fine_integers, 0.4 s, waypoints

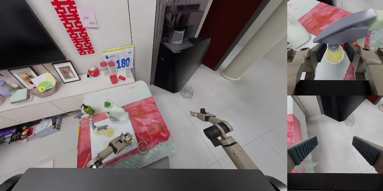R 545 -445 173, 65 -3 -76, -1 -100 4, 76. L 361 109 116, 55 -44 -71, -62 -78 0, 42. Base. Camera 173 0 896, 60 0 -80, 1 -100 0
54478,-44461,17252,29079,94,10817,7560,36057,10917,11623,25427,-8860,10511,4155,0,0,0

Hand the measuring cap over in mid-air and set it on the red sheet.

54474,-44456,17255,29078,99,10825,7560,35968,11064,11874,25427,-8857,10506,4604,-5,0,-7
